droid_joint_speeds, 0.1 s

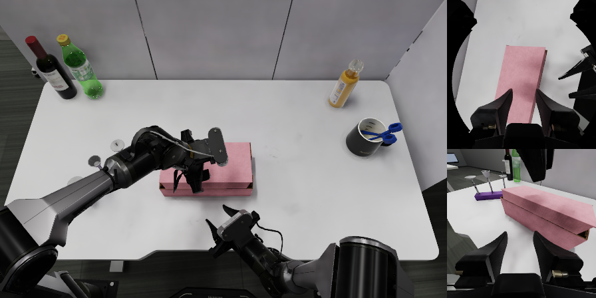R joints 76 107 -22 38 -56 -8, 193 2 80, 68 60 -42, 66 -75 -2, 49. L joints -42 96 -72 -3 47 39, 298 40 164, 25 -29 -92, -95 -23 -19, 46. Camera -7 -13 853, 45 1 -89, 2 -100 0

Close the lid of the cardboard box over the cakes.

[0.00, 0.00, 0.00, 0.00, 0.00, 0.00, 0.50, -0.14, 0.04, 0.12, 0.31, 0.00, 0.19, 0.55]
